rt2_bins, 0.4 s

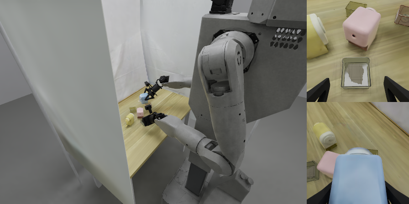R 582 -65 144, 41 70 -58, 86 -51 0, 54. L 454 66 65, 78 -24 -58, -30 -96 0, 73. Base. Head 0 64. Camera -123 733 826, 50 -65 -57, -79 -61 0

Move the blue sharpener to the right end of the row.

0 153 102 125 128 128 123 133 129 129 128 128 127 128 50 128 128 128 128 128
